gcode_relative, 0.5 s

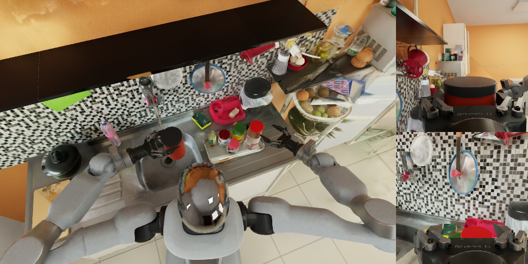R 430 -348 278, 77 61 -20, 62 -78 0, 89. L 299 95 460, 35 -93 7, -94 -35 -2, 83. Camera -177 11 1243, 54 -1 -84, -5 -100 -2

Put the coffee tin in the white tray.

T1 G91 G1 X0.0 Y0.0 Z0.0 A0.0 B0.0 C0.0 S89.1
T2 G91 G1 X14.8 Y-49.2 Z-50.7 A-2.0 B-0.5 C-3.3 S66.1
